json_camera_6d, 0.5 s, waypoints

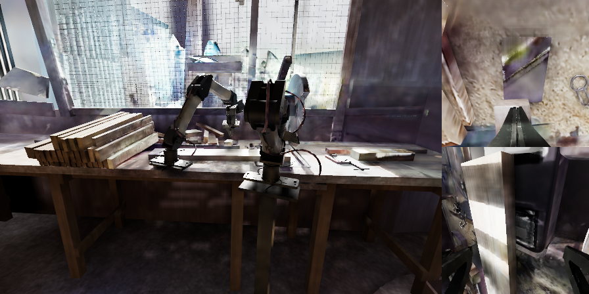R 246 4 968, 9 59 80, -5 81 -59, 90. L 63 -73 1327, 1 87 50, 99 7 -15, 0. Camera 356, 0 -96 -27
{"right": {"position": [0.246, 0.004, 0.968], "rotation": [0.995, -0.012, -0.100, -0.049, 0.806, -0.589], "gripper": 0.090}, "left": {"position": [0.063, -0.073, 1.327], "rotation": [0.163, -0.497, 0.852, 0.987, 0.070, -0.148], "gripper": 0.000}}

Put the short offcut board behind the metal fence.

{"right": {"position": [0.247, 0.005, 0.968], "rotation": [0.995, -0.014, -0.102, -0.049, 0.805, -0.592], "gripper": 0.090}, "left": {"position": [0.064, -0.079, 1.316], "rotation": [0.152, -0.473, 0.868, 0.988, 0.055, -0.143], "gripper": 0.041}}
